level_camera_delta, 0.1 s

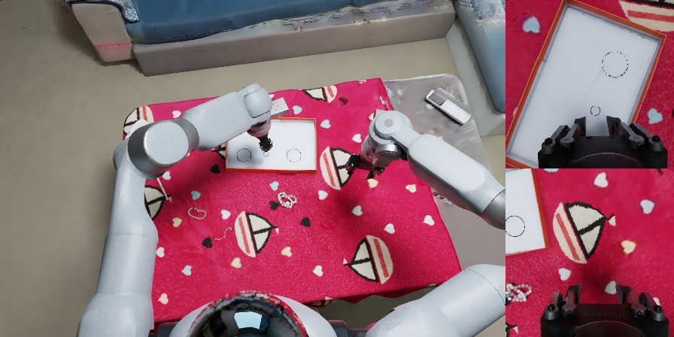R 286 1127 386, 0 100 0, 98 0 -19, 49. L 19 1214 518, 13 99 5, 36 1 -93, 30. Camera 1292, -2 94 34, 100 2 0

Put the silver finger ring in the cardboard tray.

R500500500500500500501 L462463487500501501513
